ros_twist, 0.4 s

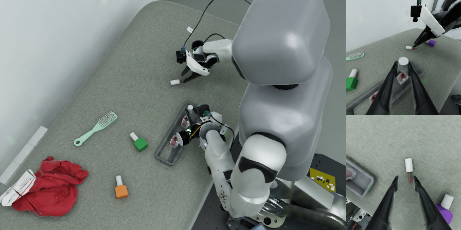R 322 -186 50, 48 30 -82, 53 -85 0, 27. L 238 -41 114, 75 -63 -22, -65 -75 -6, 16. Camera 31 538 1131, 21 -46 -86, -91 -42 0

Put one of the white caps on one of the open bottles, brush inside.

right_twist: {linear: {x: 0.005, y: -0.010, z: -0.010}, angular: {x: -0.05, y: 0.08, z: -0.02}}
right_gripper: {position: 0.026}
left_twist: {linear: {x: 0.004, y: 0.001, z: -0.028}, angular: {x: -0.01, y: 0.01, z: 0.00}}
left_gripper: {position: 0.000}
